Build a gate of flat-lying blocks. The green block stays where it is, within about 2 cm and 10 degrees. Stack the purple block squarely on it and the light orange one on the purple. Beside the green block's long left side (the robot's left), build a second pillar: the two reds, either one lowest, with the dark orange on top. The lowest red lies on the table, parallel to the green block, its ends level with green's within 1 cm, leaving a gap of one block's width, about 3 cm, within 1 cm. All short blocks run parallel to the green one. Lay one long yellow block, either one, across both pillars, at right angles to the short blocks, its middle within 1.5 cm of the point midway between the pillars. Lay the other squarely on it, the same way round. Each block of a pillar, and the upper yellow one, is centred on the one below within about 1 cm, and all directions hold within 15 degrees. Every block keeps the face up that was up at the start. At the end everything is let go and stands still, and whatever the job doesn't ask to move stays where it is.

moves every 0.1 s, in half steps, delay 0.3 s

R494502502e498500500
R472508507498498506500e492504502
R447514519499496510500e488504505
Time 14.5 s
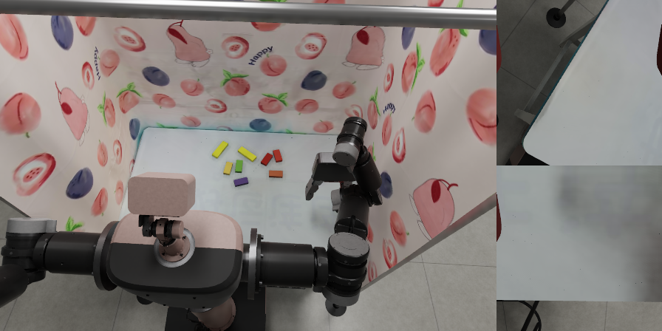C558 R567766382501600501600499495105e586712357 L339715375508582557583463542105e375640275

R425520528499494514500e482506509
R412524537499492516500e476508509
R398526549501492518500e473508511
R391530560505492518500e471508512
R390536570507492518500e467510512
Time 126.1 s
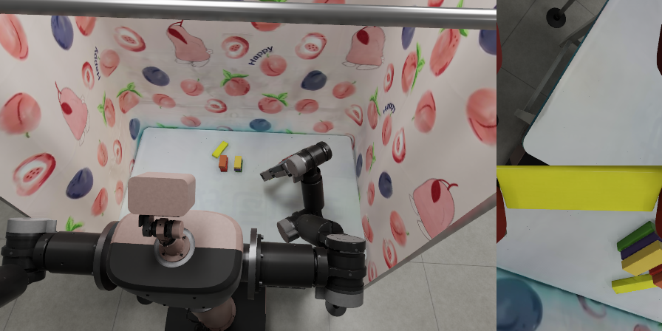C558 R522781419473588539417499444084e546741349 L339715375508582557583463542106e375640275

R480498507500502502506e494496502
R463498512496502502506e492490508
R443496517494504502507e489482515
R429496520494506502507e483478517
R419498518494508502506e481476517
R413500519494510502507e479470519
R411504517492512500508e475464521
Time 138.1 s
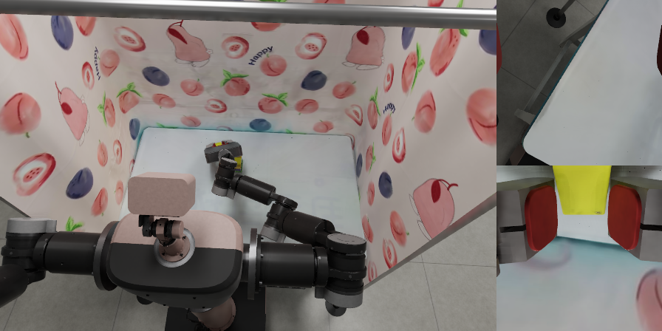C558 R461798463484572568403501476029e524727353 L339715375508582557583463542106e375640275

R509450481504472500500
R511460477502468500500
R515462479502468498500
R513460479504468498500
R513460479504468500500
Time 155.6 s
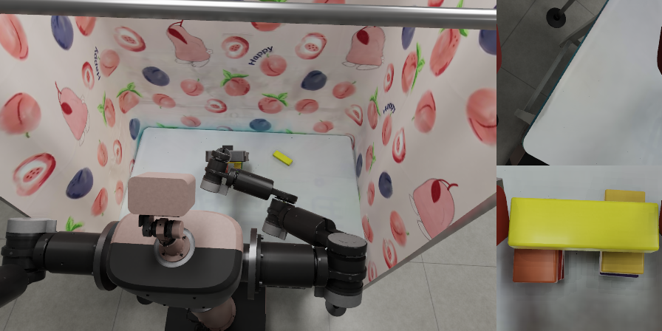C558 R476789440501584555600500497084e523722355 L339715375508582557583463542106e375640275

R500500500500500500508
R500500500500500500509
R500500500500500500509
R500500500500500500508
R500500500500500500507
R498498500500500500530
R500496500500500500531
R500492500500500500508
R500494500e502496504 Le500500500
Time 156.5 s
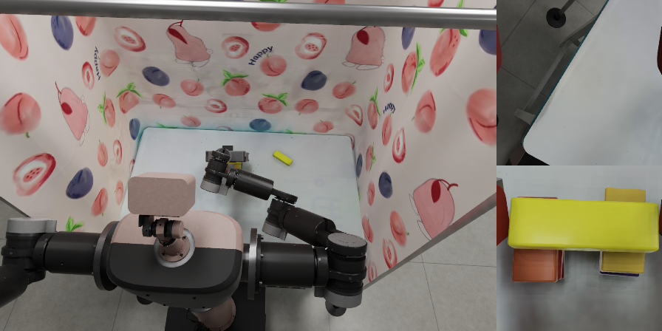C558 R476789440501584555600500497091e523722355 L339715375508582557583463542106e375640275

R500494500
R498494500e502494504 Le500500500
R498466500
R500466500e503480510 Le500500500
R498454500
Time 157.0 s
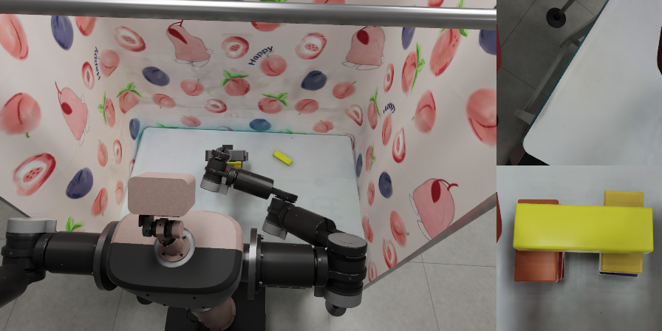C558 R475788440501584554600500497106e523721356 L339715375508582557583463542106e375640275

R502466500
R500490502
hold
hold
hold
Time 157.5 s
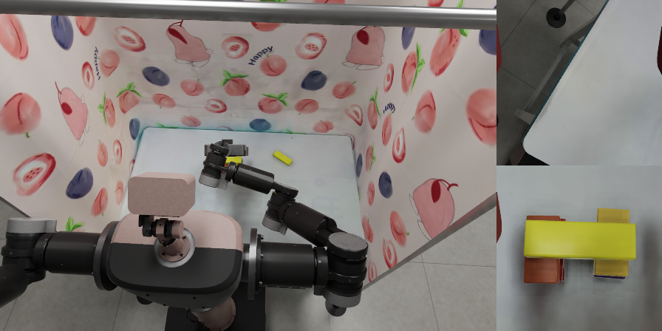C558 R476779440502583555600500497106e524716358 L339715375508582557583463542106e375640275

R571528522498520500500e522510507
R734580562496570502500e573532518
R689562544496554500500e557524513
R722560526500560496500e567524510
R744558523504570498500e573524508
R638530505500534496500e540514504
R518502503
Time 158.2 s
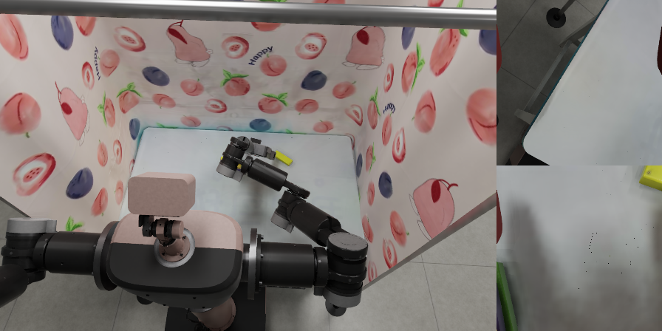C558 R512791449520585549592501460106e533721360 L339715375508582557583463542106e375640275

hold
hold
hold
hold
R500506500
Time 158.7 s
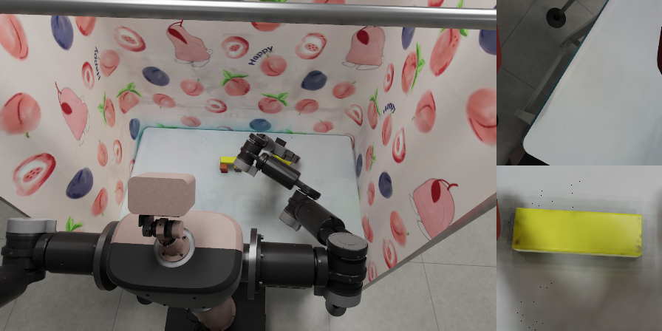C558 R536796450532584544580500441106e541723361 L339715375508582557583463542106e375640275

R500510500
R500508500
R498508500
R498508500
R500506500e494512492
R500506500e494512492
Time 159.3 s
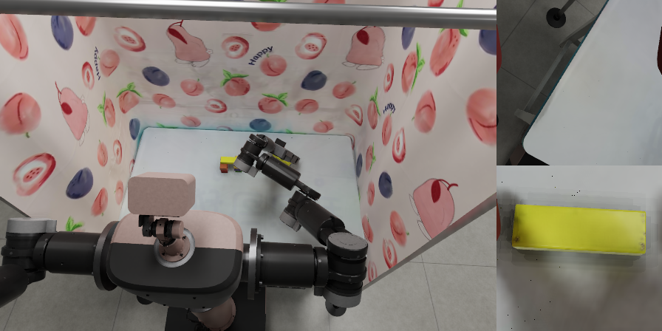C558 R536798450532584544580500441106e541724361 L339715375508582557583463542106e375640275

R496506498
R498504498
R500504500
R500504500500498500500
R500506500
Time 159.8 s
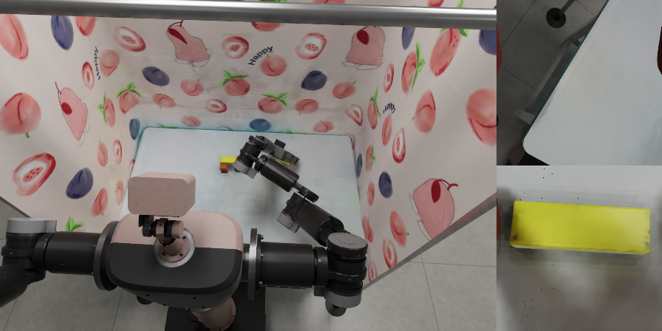C558 R536799450532584544581500441106e540725360 L339715375508582557583463542106e375640275

R498506500
R498504500
R500504500
R500504500
hold
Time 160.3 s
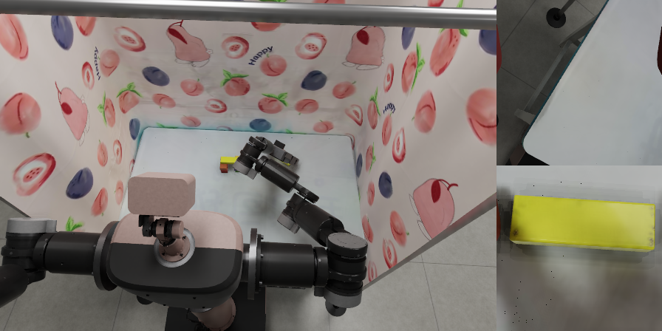C558 R535801450532584544581500442106e540726359 L339715375508582557583463542106e375640275

R500504500
R500506500
R500500500
R500500500
hold
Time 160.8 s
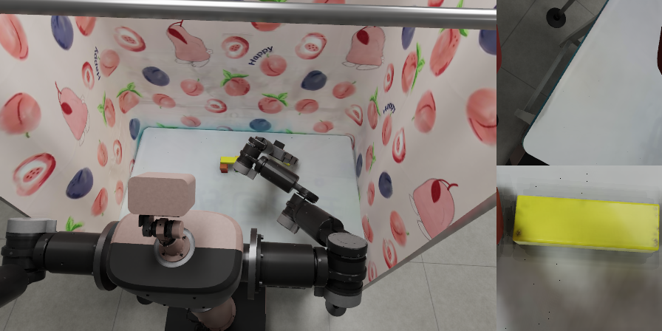C558 R535801451532584545581500442106e540726359 L339715375508582557583463542106e375640275

hold
R500500500500500500477
R500498500500500500477
hold
R500498500500500500509
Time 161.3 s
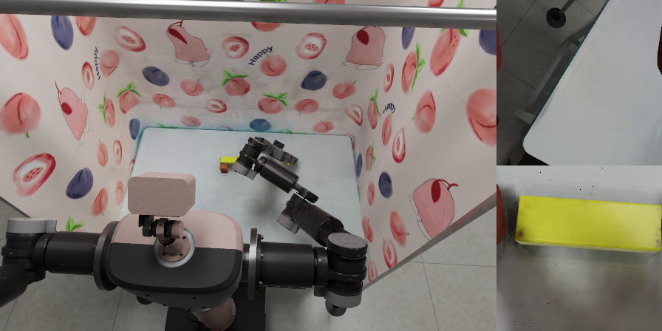C558 R534801451531584545582501442099e540726359 L339715375508582557583463542106e375640275

R500500500500500500507
R500500500500500500508
R500498500500500500509
R500500500500500500509
R500500500500500500508
R500500500500500500508
R500450500500500500508
R500400502500500500508
R462408500502500500509
R423430490502500500509
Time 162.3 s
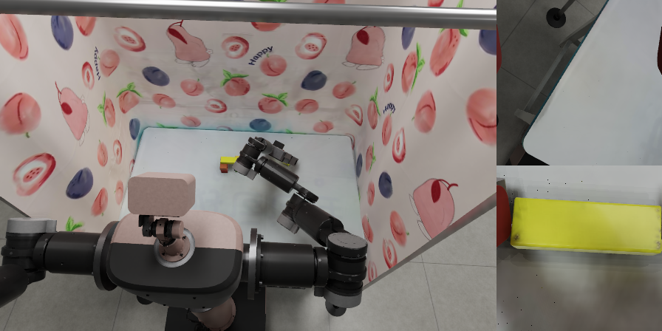C558 R536800450532584544581499442085e539725360 L339715375508582557583463542106e375640275

R448462493500498500508
R486490501500498500508
R502500500500500500508
R500500500500500500508
R500500500500500500508
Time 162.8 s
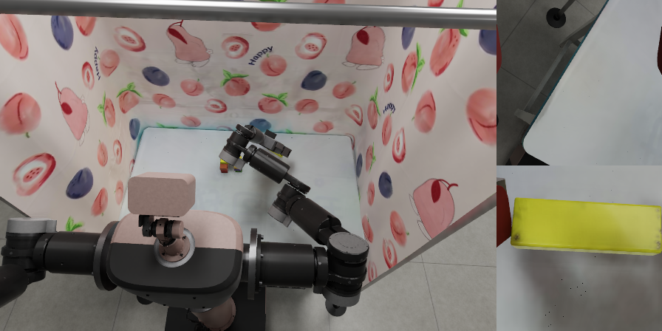C558 R525782450531584545582500442085e532714362 L339715375508582557583463542106e375640275

R500500500500500500508
R500500500500500500508
R440500501500480500508e490502497
R303504488500434500509e469510488
R207506452500402502509e457516478
R262506433500422502508e465514482
R402502463500468500508e485506491
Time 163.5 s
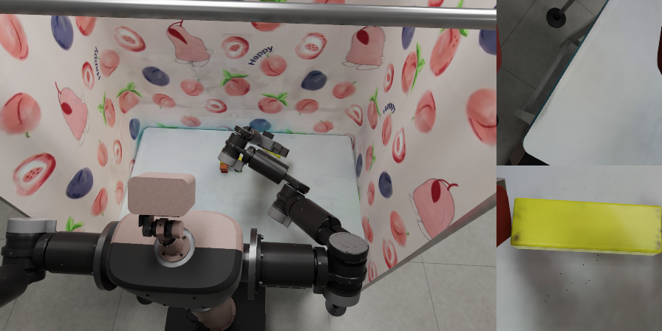C558 R515783449526584548589499454085e531715361 L339715375508582557583463542106e375640275

R486502493500494500508
R500500500500500500508
R502502500500500500508
R500502500500500500507
R500500500500500500507
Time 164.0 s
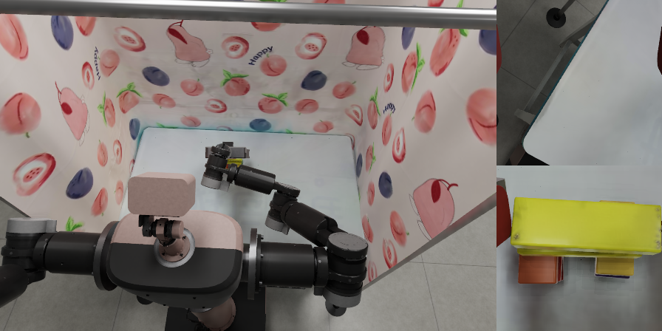C558 R476784441502584554600500497085e524717358 L339715375508582557583463542106e375640275

R500498500500500500508
R500500500500500500509
R500500500500500500509
R500500500500500500509
R500502500500500500508
R500504500500500500508
R500504500500500500508
R500506500500500500508e489516489
R500506500500500500509e487518485
R496508496500500500509
R498506498500500500508
R500504500500500500508
R500502500500500500508
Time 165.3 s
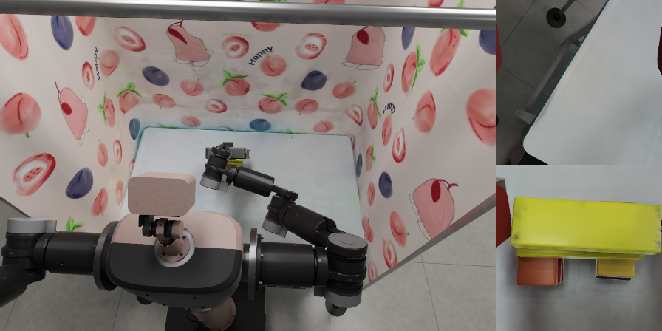C558 R476785441502584555600500497085e523719356 L339715375508582557583463542106e375640275

R500502500500500500508
R500502500500500500508
R500500500500500500508
R500500500500500500509
R500498500500500500533
R500498498500500500532e502496502 Le500500500
R500498498500500500508
R500492500
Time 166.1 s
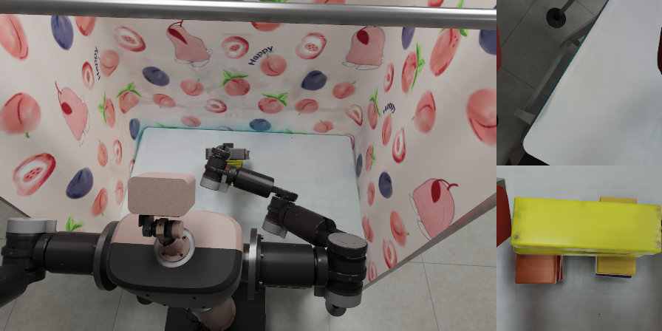C558 R476785441502584555600500496092e523720356 L339715375508582557583463542106e375640275

R500490500
R500494500e500492504 Le500500500
R500476500
R498476500e500482506 Le500500500
R500470500
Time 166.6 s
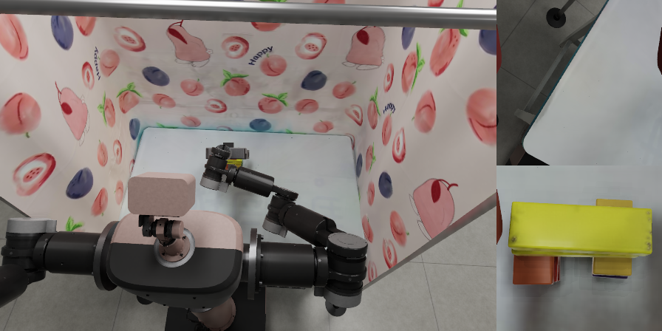C558 R477785440502584555600500496106e523719357 L339715375508582557583463542106e375640275

R524446493
R543432488
R545444488
R545460488
R545464488
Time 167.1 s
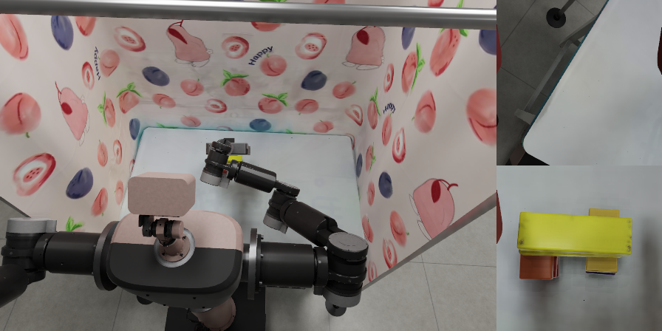C558 R479774439502584555600500497106e525715359 L339715375508582557583463542106e375640275

R547464487
R526480495
R504496500
hold
hold
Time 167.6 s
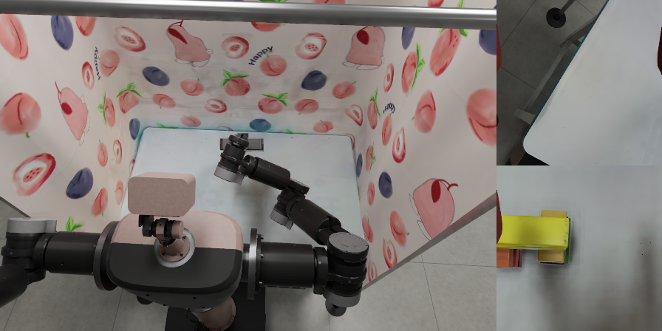C558 R492764436502584555600500496106e531716361 L339715375508582557583463542106e375640275

hold
hold
hold
hold
hold
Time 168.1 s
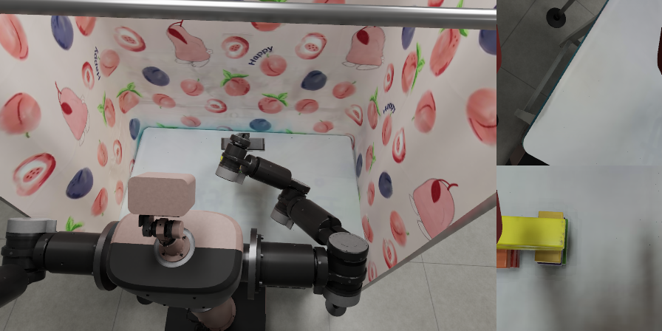C558 R492763436502584555600500496106e532716361 L339715375508582557583463542106e375640275

hold
hold
hold
hold
hold
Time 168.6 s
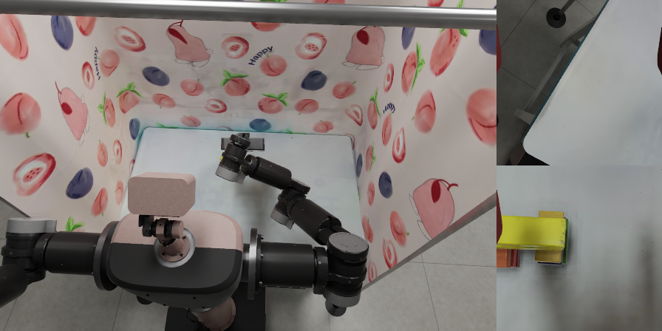C558 R492763436502584555600500496106e532716362 L339715375508582557583463542106e375640275

done
